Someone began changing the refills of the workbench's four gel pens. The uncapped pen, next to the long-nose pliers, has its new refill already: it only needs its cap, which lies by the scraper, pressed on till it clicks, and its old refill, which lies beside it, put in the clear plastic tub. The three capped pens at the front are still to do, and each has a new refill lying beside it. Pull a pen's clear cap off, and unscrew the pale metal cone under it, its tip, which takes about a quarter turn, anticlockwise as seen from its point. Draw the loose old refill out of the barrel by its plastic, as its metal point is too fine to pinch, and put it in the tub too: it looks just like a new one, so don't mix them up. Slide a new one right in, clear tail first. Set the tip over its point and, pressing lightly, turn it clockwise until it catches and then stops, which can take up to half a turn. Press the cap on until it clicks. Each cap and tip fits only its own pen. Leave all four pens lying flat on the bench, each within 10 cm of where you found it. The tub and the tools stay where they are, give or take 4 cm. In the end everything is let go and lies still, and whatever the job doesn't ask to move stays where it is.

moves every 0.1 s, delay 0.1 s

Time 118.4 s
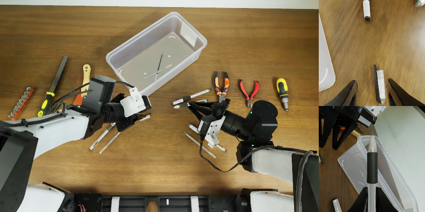C569 R522652309415515550521422559010 L488677311565571526534504406032

L498504496
L499502497
L499502498
hold
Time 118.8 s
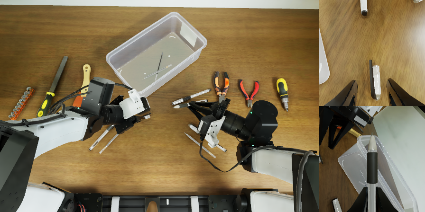C569 R522652309415515550521422559010 L488678309565572525535501406032

hold
hold
L501502500500498500500
L503504500499496500500
L504507500499495500500
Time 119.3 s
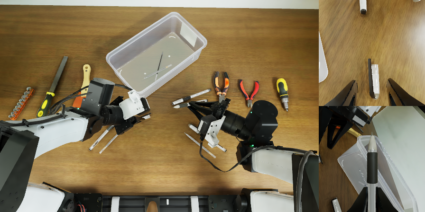C569 R522651309415515550521422559010 L487678309565571525536500407032

L504509500500495501500
L503512499500497501500
L502515499
L502515500
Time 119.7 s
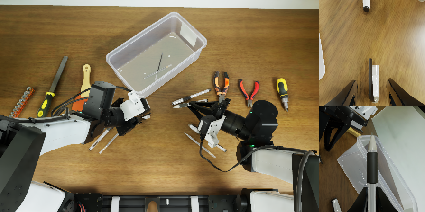C569 R522651309415515550521422559010 L488681309565571528540499408032

L502514500
L502508500
L502504500
L502501501
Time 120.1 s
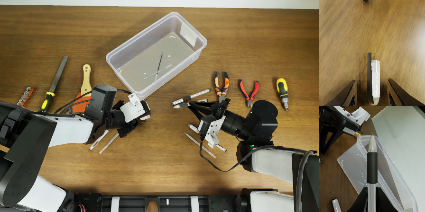C569 R522651309415515550521422559010 L488685309565571527540498408032

L502500501
L502500501
L502500501
L502500501
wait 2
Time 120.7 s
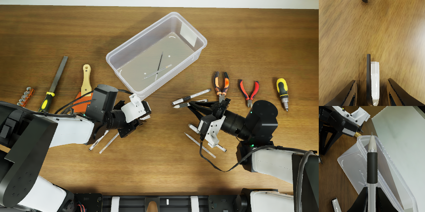C569 R522651309415515550521422559010 L488685309564571528540500408032

hold
hold
L500500501500499501468
L500500501500499501468
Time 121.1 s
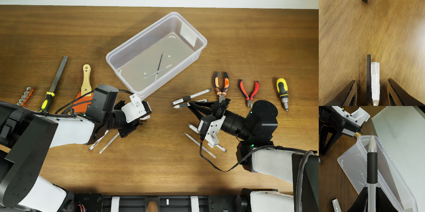C569 R522651309415515550521422559010 L488685309564571528540500408022

L500500500500500500489
L500500500500500500489
L500500500500500500489
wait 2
L500490500
L500479500
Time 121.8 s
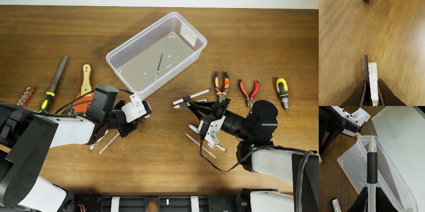C569 R522651309415515550521422559010 L488685309564572529541500409013

L504461499497499502490
L509446502496499503490
L517426505493497505490
L521417503489495507490
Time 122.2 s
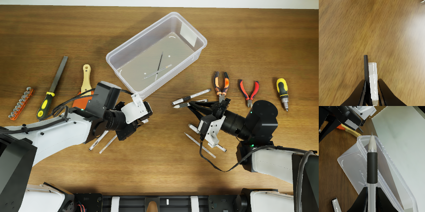C569 R522651309415515550521422559010 L488678303557580517541490409012

L523413501486494509490
L523413500485492510490
L524425502485492509490
L525441503485492508490
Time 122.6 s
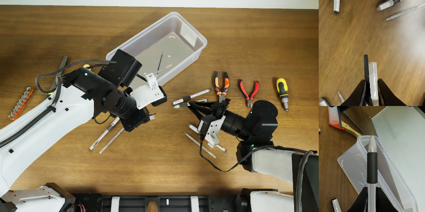C569 R522651309415515550521422559010 L494651298543590498545477414012

L523469507490493505490
L522486511497495501490
L520499512500496499490
L519503511
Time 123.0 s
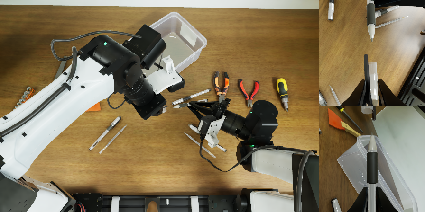C569 R522651309415515550521422559010 L502642299536593490552471420012

L514501509
L509497509
L506493508
L505493508502500498490
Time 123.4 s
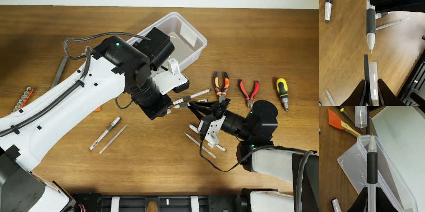C569 R522651309415515550521422559010 L504644299535593489553470421012

L505493508502500498490
L505494507502500498490
L503496504
L502497503
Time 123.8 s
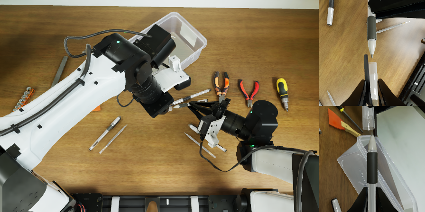C569 R522651309415515550521422559010 L505643301536593490553471420012

L501498502
hold
hold
hold
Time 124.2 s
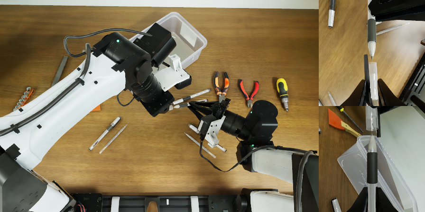C569 R522651309415515550521422559010 L505642301537593491553471420012

R499500500
hold
L502500501
L504501501
L505503502
L505503502
L506503501
L506502501
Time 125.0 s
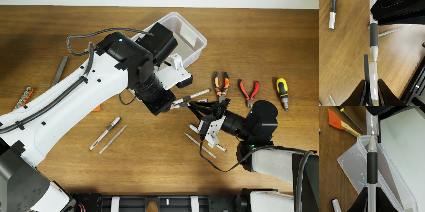C569 R522651309415515550521422559010 L506643302537593491553471420012

L505501499
L504501498
L503500498
L503500498
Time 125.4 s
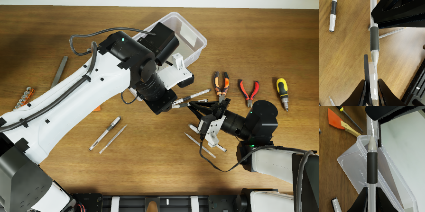C569 R522652309415515550521422559010 L507644303537592491553471420012

L502500498
L502500498
L502500498
hold
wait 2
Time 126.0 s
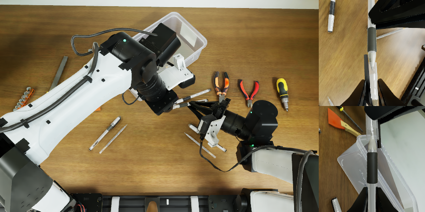C569 R522652309415515550521422559010 L508643302537592491553471420012

hold
L501501500
L502502501
L503502501
L503502501
L502501501
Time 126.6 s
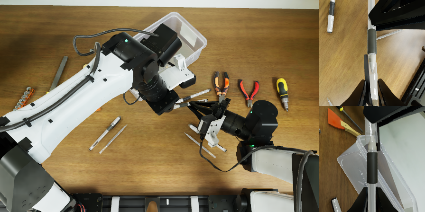C569 R522652309415515550521422559010 L508644302537592491553471420012

hold
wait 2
L503501502
L506503503
L507505503
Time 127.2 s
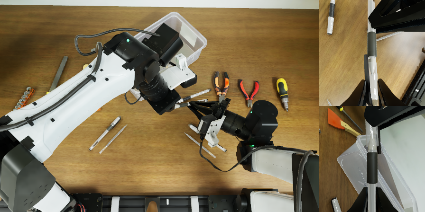C569 R522652309415515550521422559010 L509644303537592491553471420012

L507505503
L504503502
L502502501
R496497496501497501491 L503502501
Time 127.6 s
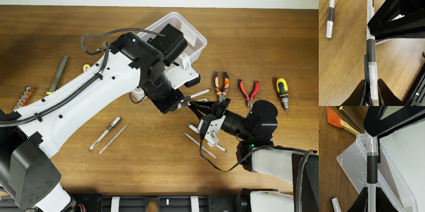C569 R522652309415515551521422559010 L511645304537592491553471420012

R493495493502494501491 L506503502501501499490
R493496493501494501491 L506503502
R491495490501492502491 L506504502
R489493488502491502491 L507504501
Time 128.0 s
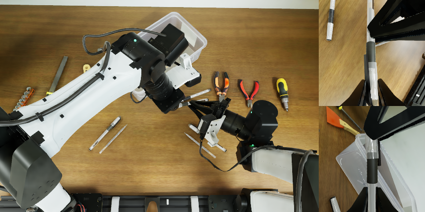C569 R522652309415515551521422558010 L512646304538592491553471420012

R487492486502489503491 L508504502500501498490
R485491484503488503491 L510504502
R483490481503486503491 L511504502500502497490
R481489479503484504491 L512505502500502497490
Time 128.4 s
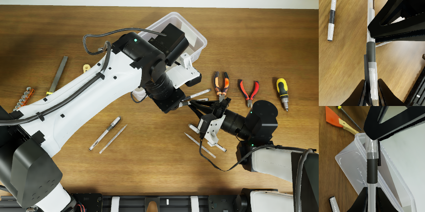C569 R522652310416515552522421558010 L512646305537592492553471420012

R481488478503484504491 L512505501500502497490
R481489478502483504491 L512505500500502497490
R481489477502483503491 L512505500499502497490
R481489477503483503491 L511505499499502497490
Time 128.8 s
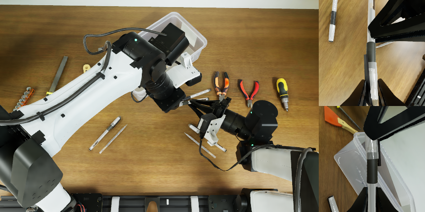C569 R523652310416515552522421558010 L512646305537592492553472420012

R481488477503483504491 L511505500499502497490
R481486477504483504491 L511503500500502497490
R481487477504483504491 L511503499500502497490
R481487477504483504491 L511503499500502497490
R481487477504483504491 L511503499500502497490
R481487477504483504491 L511503499505505499490
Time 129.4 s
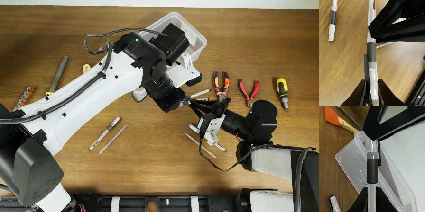C569 R523652310416515553522422559010 L512646305537592492553472420012

R480487477504483504491 L511504499510508501490
R480487476504483504491 L510504498514511504490
R479487475503482504491 L509503497516513505490
R478488473502481504491 L509504495517514505490
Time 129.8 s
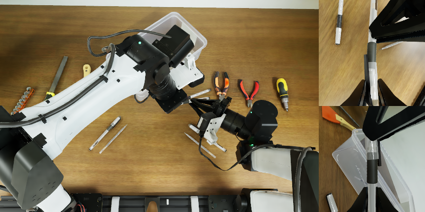C569 R523652311418515554523421557010 L513646306533594500551482416012

R478488473502481504491 L508505495517514505490
R478487473503480504491 L508504494512511503490
R478486473503480504491 L508503494506508500490
R478486473503480504491 L508503494502506499490
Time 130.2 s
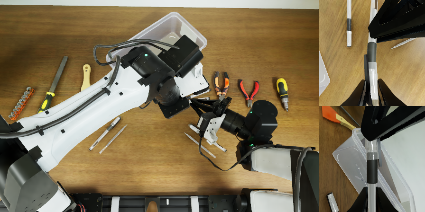C569 R523652311418516554523422558010 L513647306527596511544499410012

R478485474504481504491 L509503495501505497490
R478485474504481504491 L509502495501504497490
R479485474504481504491 L509502495501504497490
R479485474504481504491 L509502495501504497490
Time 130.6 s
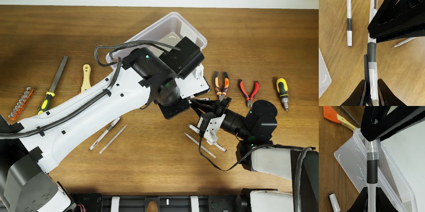C569 R523652311417516554523422558010 L513647306526596512543500410012

R478485474504481504491 L508502495500504497490
R478485474504481504491 L508502495500504497490
R478485474504481504491 L509502495505507499490
R478485474504481504491 L509502494510510501490
R478485474504481504491 L509502494514512503490
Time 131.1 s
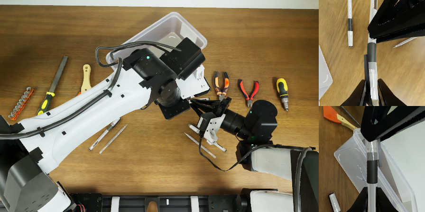C569 R523653311418516554523422558010 L513647306525596516540505409012

R478485474504481504491 L509502493515513504490
R478485474504481504491 L509501493515514504490
R478485474504481504491 L509501492515514504490
R478485474504481504491 L509501492510511502490
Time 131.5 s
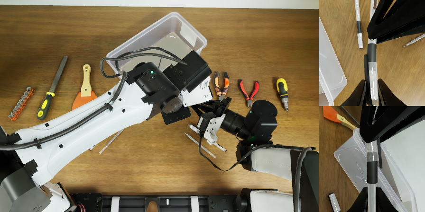C569 R523653311418516554523422558010 L513647306520594528532521408012

R478485474504481504491 L509501492505508500490
R478485474504481504491 L509501492501507498490
R478485474504481504491 L509501492500506497490
R478485474504481504491 L509501492500505496490
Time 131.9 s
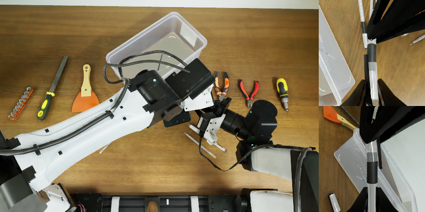C569 R523653311417516554523422558010 L513647306518592534527528408012

R478485474504481504491 L509501492500505496490
R478485474504481504491 L509501492500505496490
R478485474504481504491 L509501492499505497490
R478485474504481504491 L509501492499505497490
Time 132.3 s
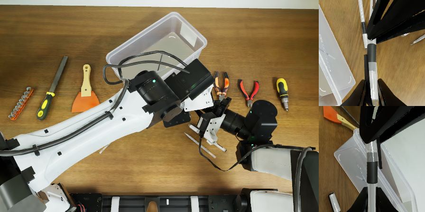C569 R523653311417516554523422558010 L513647306519592534527529408012

R484489481503486503491 L504500492499504498490
R491493487502491502491 L499499492499503499490
R494495490501493501491 L497498491499503500515
R496496493501496501491 L495498491499503501515
R496496493501496501491 L495498492499503500512
R498496496 L493498494
R498497496 L490494493
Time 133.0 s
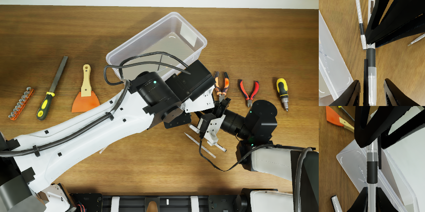C569 R522652310416516552522423559010 L514647306519592533526528407026

R498497496 L487491491
R498497497 L480483487
R498497497 L474476484
R494502490497498496491 L457479484495499499500
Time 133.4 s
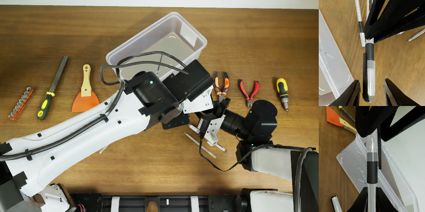C569 R522652310416516552522423559010 L512644304519592533525528407026

R490507484491497491491 L443486486488496498500
R482514475485496482491 L427496489480493496500
R478516474484496474491 L422503490475492494500
R477517474485496469491 L448505488482497494500
